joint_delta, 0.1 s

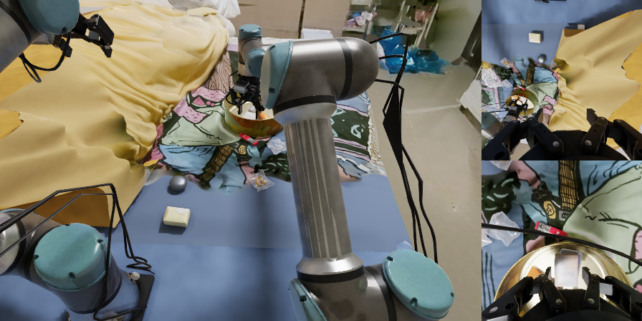R joints 105 -42 62 -110 -90 35, 720 29 42, 0 0 -100, 34 94 -1, 66. L joints 73 -126 111 -102 -82 -16, 372 368 423, 48 -1 -88, -2 100 -2, 88. Camera -288 -29 735, 73 6 -68, 9 -100 0

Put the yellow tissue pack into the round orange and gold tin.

R500476469554500500501
